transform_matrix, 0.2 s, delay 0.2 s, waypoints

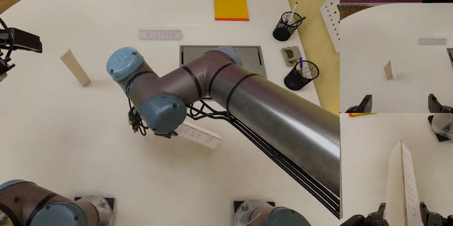R 293 -3 155, -10 -35 -93, -97 24 1, 56. L 372 345 425, 49 2 -87, 0 -100 -2, 88. Camera 76 2 765, 39 2 -92, 2 -100 -1
right matrix: -0.220 -0.971 -0.098 0.293 -0.906 0.240 -0.349 -0.003 0.362 0.012 -0.932 0.155; gripper: 0.056
left matrix: 0.870 0.003 0.492 0.372 -0.006 -1.000 0.017 0.345 0.492 -0.017 -0.870 0.425; gripper: 0.088

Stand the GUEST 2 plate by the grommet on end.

right matrix: -0.224 -0.974 0.045 0.293 -0.953 0.228 0.201 -0.009 -0.205 0.003 -0.979 0.181; gripper: 0.035
left matrix: 0.865 0.004 0.502 0.372 -0.004 -1.000 0.015 0.345 0.502 -0.015 -0.865 0.424
